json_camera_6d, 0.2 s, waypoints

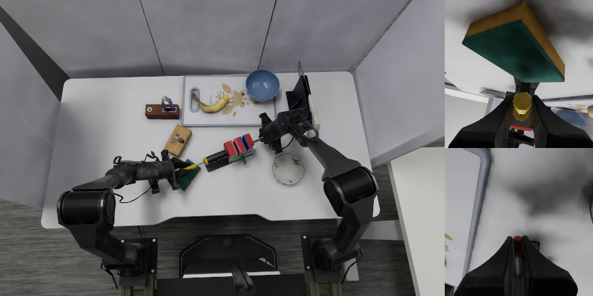R 149 -36 987, -20 19 96, 38 92 -10, 8. L -121 72 958, 75 0 66, -37 -83 42, 19. Camera 998, 0 -30 -95
{"right": {"position": [0.149, -0.036, 0.987], "rotation": [0.903, -0.344, 0.258, 0.379, 0.920, -0.098], "gripper": 0.008}, "left": {"position": [-0.121, 0.072, 0.958], "rotation": [-0.546, 0.563, 0.620, -0.370, -0.826, 0.424], "gripper": 0.019}}

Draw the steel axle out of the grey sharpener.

{"right": {"position": [0.159, -0.039, 0.988], "rotation": [0.906, -0.339, 0.253, 0.373, 0.922, -0.101], "gripper": 0.000}, "left": {"position": [-0.122, 0.076, 0.956], "rotation": [-0.537, 0.573, 0.619, -0.377, -0.819, 0.432], "gripper": 0.040}}
